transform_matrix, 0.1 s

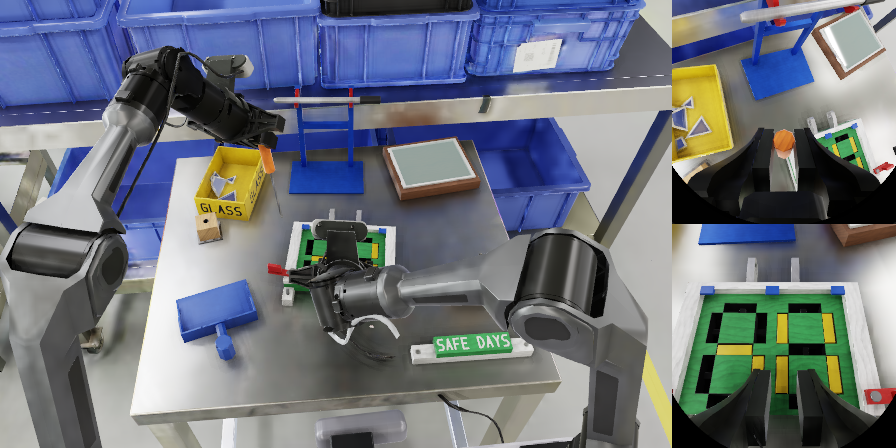R 323 -26 43, 70 -11 -70, -15 -99 0, 19. L 475 93 190, 39 -44 -81, -44 -86 26, 16. Camera -196 19 736, 67 -4 -75, -7 -100 -2
right matrix: 0.693 -0.154 0.704 0.323 -0.109 -0.988 -0.109 -0.026 0.713 -0.001 -0.701 0.043; gripper: 0.019
left matrix: 0.807 -0.442 0.391 0.475 -0.257 -0.860 -0.441 0.093 0.531 0.256 -0.808 0.190; gripper: 0.016

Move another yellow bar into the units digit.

right matrix: 0.692 -0.163 0.703 0.323 -0.116 -0.987 -0.114 -0.025 0.713 -0.003 -0.702 0.059; gripper: 0.020
left gripper: 0.000
